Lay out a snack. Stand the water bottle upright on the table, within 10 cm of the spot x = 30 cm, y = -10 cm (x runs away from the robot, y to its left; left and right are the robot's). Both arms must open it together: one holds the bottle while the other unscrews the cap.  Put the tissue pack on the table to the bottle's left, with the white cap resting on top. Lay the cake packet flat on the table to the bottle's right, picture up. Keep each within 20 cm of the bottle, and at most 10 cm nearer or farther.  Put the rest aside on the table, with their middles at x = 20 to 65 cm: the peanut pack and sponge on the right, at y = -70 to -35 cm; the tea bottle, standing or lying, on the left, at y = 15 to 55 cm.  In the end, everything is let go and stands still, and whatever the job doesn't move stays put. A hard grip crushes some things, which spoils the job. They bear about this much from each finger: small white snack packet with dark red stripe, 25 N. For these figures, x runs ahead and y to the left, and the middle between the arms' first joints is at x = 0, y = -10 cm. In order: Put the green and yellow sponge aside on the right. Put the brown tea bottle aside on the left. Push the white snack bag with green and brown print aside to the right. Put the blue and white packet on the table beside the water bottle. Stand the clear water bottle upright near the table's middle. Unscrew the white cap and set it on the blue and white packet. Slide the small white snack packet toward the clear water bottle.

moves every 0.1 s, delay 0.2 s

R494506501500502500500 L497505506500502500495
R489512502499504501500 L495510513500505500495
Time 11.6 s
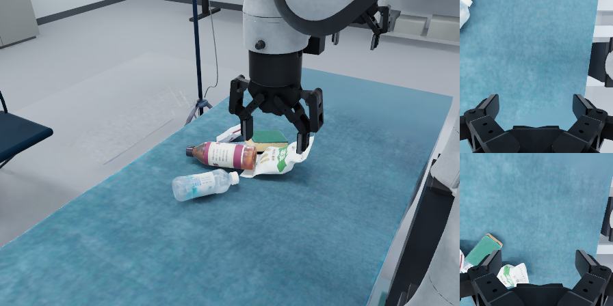C533 R580582489503600499587497451085e681497431 L519585380505600497586494449085e618496324

R477526502498510502500 L490519530500512500500
R467539501497515503500 L487527545500518500500
R454557499496521503500 L482536565500526499500
R445569499495526503500 L478543579500532498500
R439578499494529504500 L474548589500535497500
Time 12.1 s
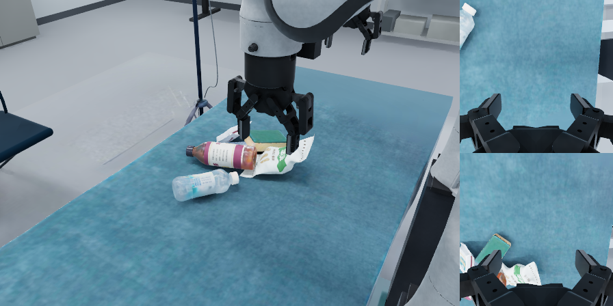C533 R574586490499600499582501443085e676495434 L516589387502600497580497440080e612494326

R436582500493531504500 L472552594500536497500
R435583501493531504500 L470553595500537497500
R434581502493532504500 L469554595500537497500
R438572502493528504500 L468553595500537497500
R443564502493525503500 L467553595500537498500
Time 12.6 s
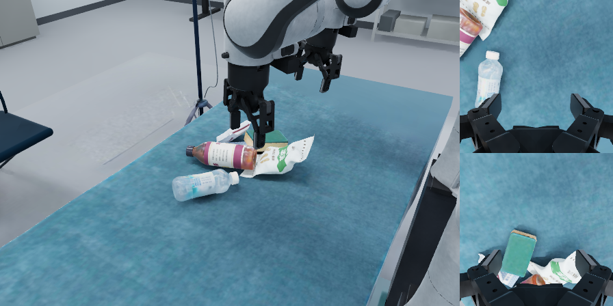C533 R553611490489599496557503418085e652489446 L509604418499600498546498411080e587489344

R457547500495519502500 L466552594500538499500
R468533499496514502500 L466553594500538499500
R479518497497509502500 L469549586500534500500
R487509497498505502500 L471544578500530500500
R492504497499503501500 L478532558500523500500
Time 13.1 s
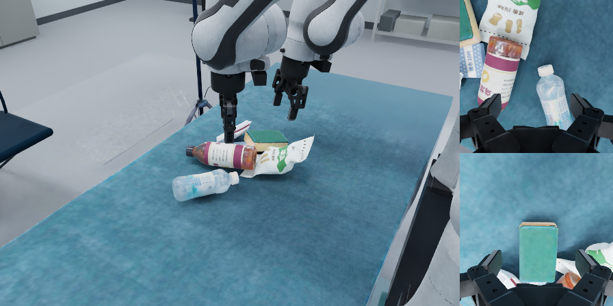C533 R538630491484599494534499406085e628492459 L499620450499600499501499400080e564498368

R494503497 L483521542500517500500
R495503496 L489511524499510499500
R496504496 L493504512499506499500
R496504497 L497501505498503499500
R497504498 L499501502498502499500
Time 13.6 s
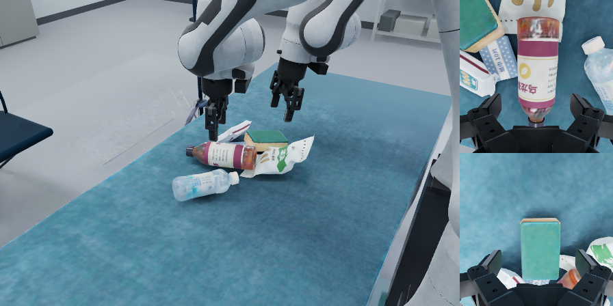C533 R536630491483598493532499405085e626493460 L493630468499600501477500403080e553510381

R498503499 L500502500
R499502500 L501503500
L501504500
L501503501
L500502501
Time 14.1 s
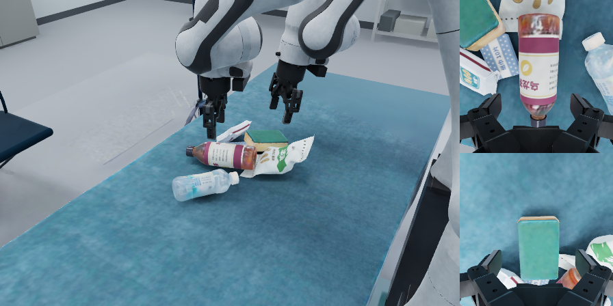C533 R536631490483598493531499405085e625493460 L493630469499600500476500403080e552510382

hold
hold
hold
hold
hold
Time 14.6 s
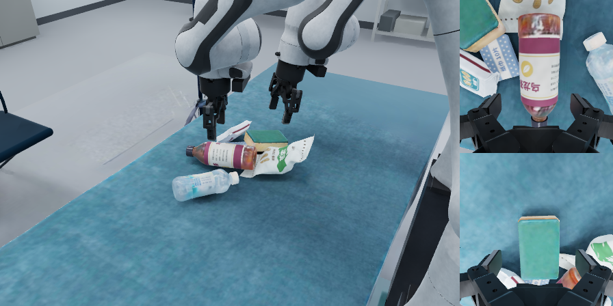C533 R535631490483598493531499405085e624494460 L493631469500600499475499403080e551511382

hold
R497504500
R493509500
R490523499500499500500
R487536497500498500500
R487544496
R487548496
R488541498
R489534499
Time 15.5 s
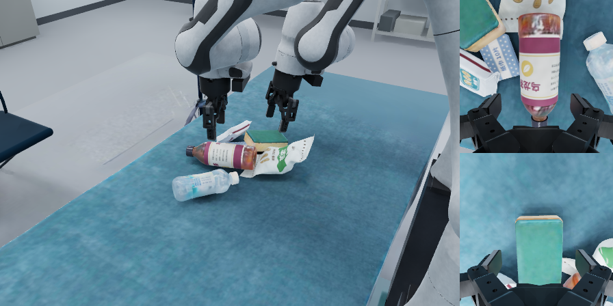C533 R533639489483598493531499405085e618497463 L493630469500600499475499403080e551511382

R493525500
R496518500
R498511500
R498506500
R498502501500498501460
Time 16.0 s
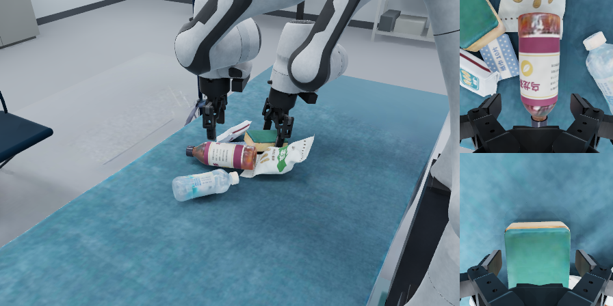C533 R532650488483598493531498405085e609502467 L493630469500600499475499403080e551511382

R498500501500498501460
R498500501500498501460
R499500502500498500460
R501498502500498500460
R503497501500499500460
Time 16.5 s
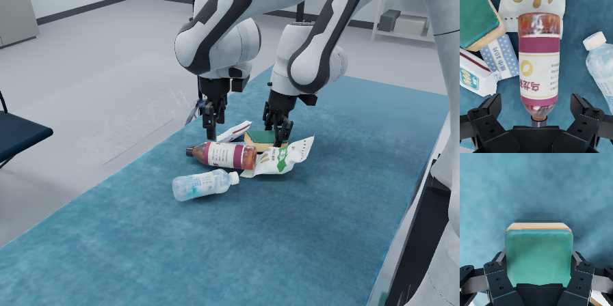C533 R531651487483598493531499405058e608503468 L493630469500600499475499403080e551511382

R507493500500499500460
R511489499500500500460
R515484498
R519480496
R522470497
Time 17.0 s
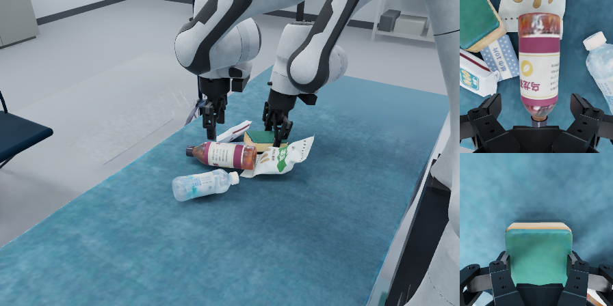C533 R531650488482598493532499405054e609502468 L493630469500600499475499403080e551511382

R524463499
R524457511500494497490
R524455522501489496490
R524467545503479494490
R524481564506471492490
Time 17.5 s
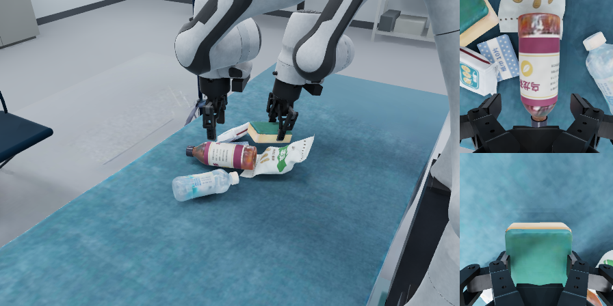C533 R534642489482598493535499406054e616498465 L493630469500600499475499403080e551511382

R522496579507465490490
R519507588507461489490
R515513582506462489490
R511516575505465489490
R507514554504473491490
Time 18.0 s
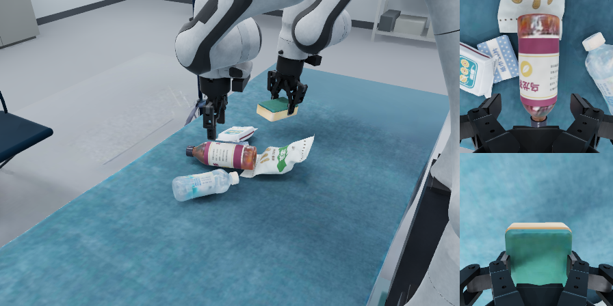C533 R541635513491600496567503426054e621497469 L493630469500600499475499403080e551511382

R505509538503480492490
R504504521502488494490
R504500511501493495490
R505498506501497496490
R507498505500498496490
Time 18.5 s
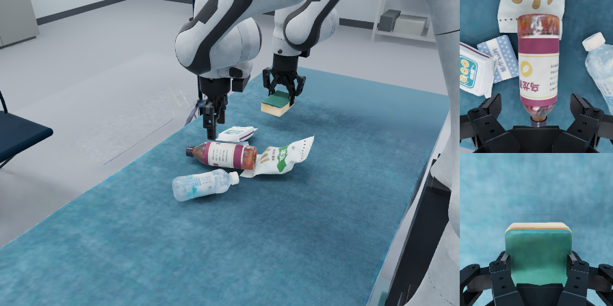C533 R542639530498600499585501448054e616502477 L493630469500600499475499403080e551511382

R508498504500499496490
R508498504500499496490
R506498504501499497490
R504499503
R503499501
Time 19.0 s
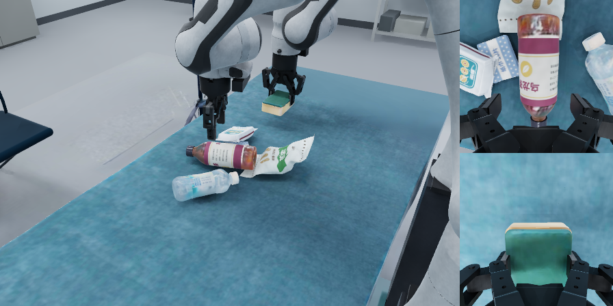C533 R543639531500600499587499450054e616502478 L493630469500600499475499403080e551511382

hold
hold
hold
hold
hold
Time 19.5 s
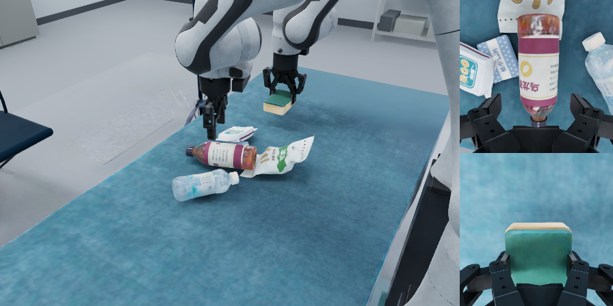C533 R544639532502600500587498451054e616502478 L493630469500600499475499403080e551511382

hold
hold
hold
hold
hold
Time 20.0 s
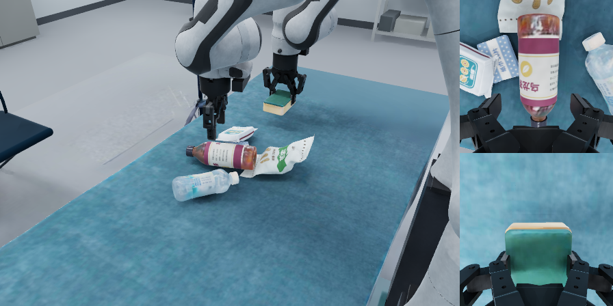C533 R544639531502600500587498450055e616502478 L493630469500600499475499403080e551511382

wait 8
R499505501 L498507501
R496510503 L496514502
R496522503 L496533501
R496533503 L495550500501499501500
R495538503 L495554500
R494539503 L496552500
R495534502 L497540499
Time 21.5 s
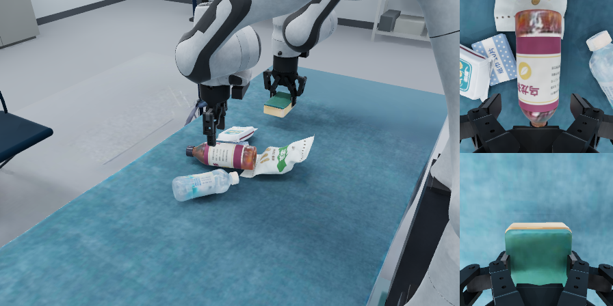C533 R544642531502600499587498450055e615503478 L493637469500600500475500403080e550513384

R496527502 L497529499
R495519503 L497517499
R495512504 L496509500
R494508504501501502526 L496505500
R494506504501501502526 L495504500
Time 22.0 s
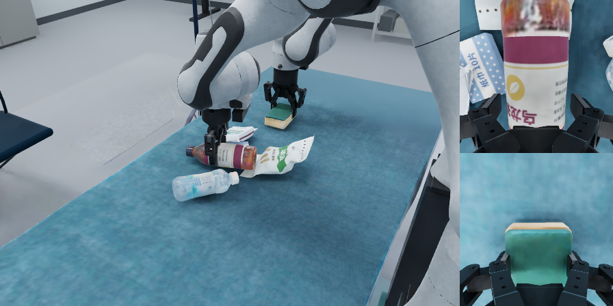C533 R545651530503600499587497451055e611507482 L493649468501600500475500403080e546519387

R494506504501501502526 L496504500499499502460
R494506503501501502519 L496503500499499502460
R497506502500501501510 L497503500499499501460
R500505500 L498503501499499501460
R501498499 L500503500499499501460
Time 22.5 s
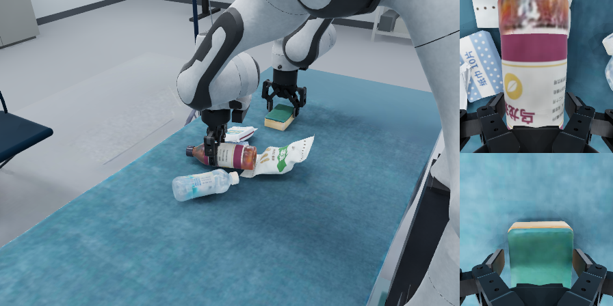C533 R544651531502600500587498450080e611507482 L493649468500600500475500403064e546519387

R500491499 L501503498499499501460
R500474500 L501498498499499500460
R500458499 L502493497
R498444493500504500500 L502484497
R496435485499507500500 L502474497
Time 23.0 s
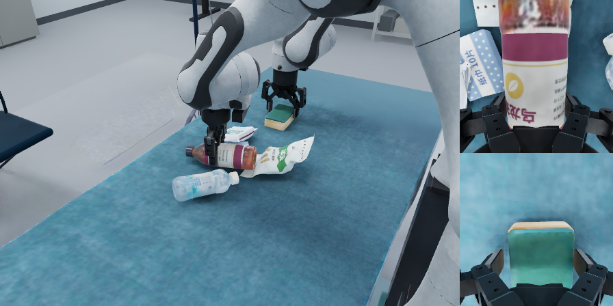C533 R544650531501600500586499450080e611506481 L493649468499600500475499403061e546518387

R490444469499514500460 L502455497
R485456455498521500460 L502437496
R480474437497530499460 L498426490
R477488425497536499469 L495423485
R475495418497540499478 L487437469
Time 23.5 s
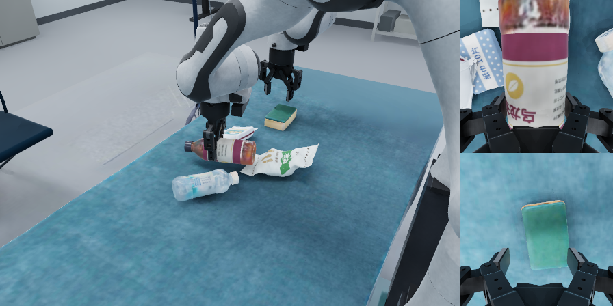C533 R539633526500600502578501437063e617500473 L492643467498600499476499403061e548516385

R475497416497542499488 L481454456
R475496418497543499500 L474472439501502497490
R475494420498544500500 L471484429501502497490
R475493423498544500500 L469488424501502497490
R475493424498543500500 L469488425502502498490
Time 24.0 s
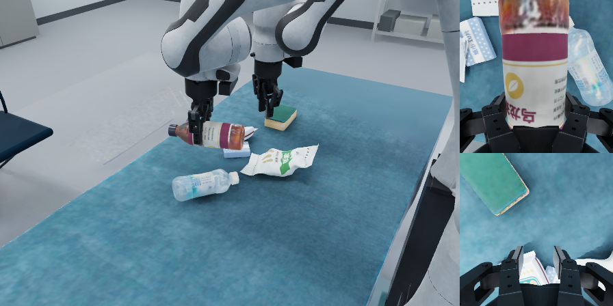C533 R526632496500600501537500407036e615498464 L482628456497600498478497403061e551508376

R476493434498538499500 L469487428503502499490
R477493443498534499500 L469487431503503499490
R482494460498526498500 L469491433503503499490
R486496473498519498500 L469497435503503499490
R492499487498511498500 L469506438503502499490
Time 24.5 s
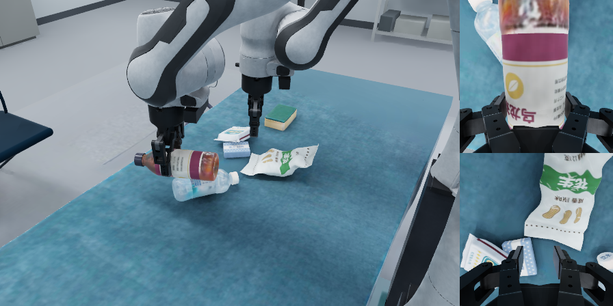C533 R517630470499600500489500401036e612498456 L467629427499600496478496403061e548505367

R496500495498506498500 L469514441503502499490
R498500498498503497500 L472518451504502499490
R498500499498502497500 L474520459504503500490
R498499499498501498500 L481515473504503500490
R498499499 L488508484503503500490
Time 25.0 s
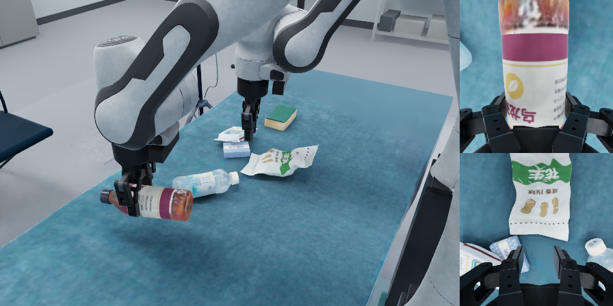C533 R515630465498600500477500403036e611499455 L454636401499600496478496402061e543506361

R498499499 L494499496503502499490
L496492504503502500490
L496489507503502500490
L496488507503502500490
L497488507503502500490
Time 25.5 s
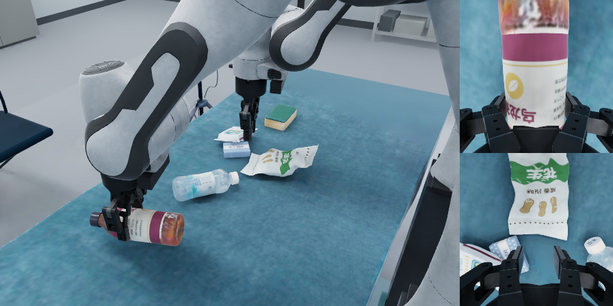C533 R514630465500600499475499403036e611499455 L451642394499600497478497403061e539509359

L497488507503502500490
L497489506503502500490
L499491504
L501493502
L503496499
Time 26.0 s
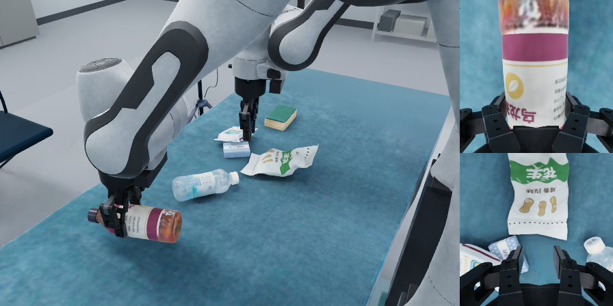C533 R514630465500600498476498403036e610499455 L450640395498600499476499403061e539509359

L504498498
L504500497
L503501497
L502501498
L502501499
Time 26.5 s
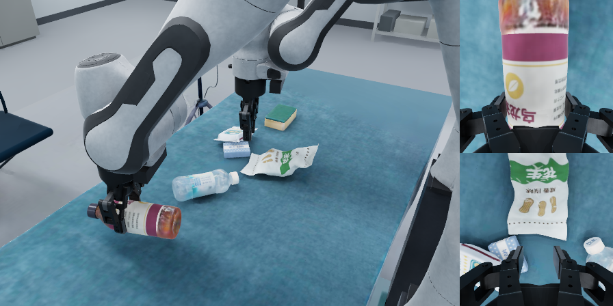C533 R514630465500600498476498403036e610499455 L450639396499600500476500403061e539508359

hold
hold
hold
hold
hold
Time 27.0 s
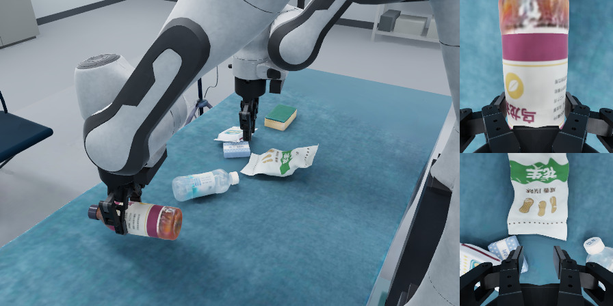C533 R514630465500600498476498403036e610500455 L450639395499600500476500403061e539508359

hold
R499504500500501500500 L497507500
R497509501 L495514501
R497523502501503500500 L495524501
R497537502501505500500 L495533502
R496546503501505500500 L496536501
R496550503501504500500 L498536500499500501490
R497543503501503500500 L498527500
R496533503 L496517500
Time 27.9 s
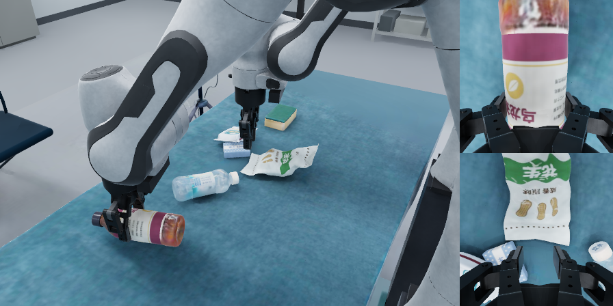C533 R515638464501600498474498404036e606502456 L452645395500600500476500403061e537510359

R501520501502501502500 L494510501499500501524
R506511499502500502500 L493506501499500502524
R515505490502490502500 L493505501499500502524
R524503481502480502500 L493505501499500502518
R536500471502468502500 L497507499499500501509
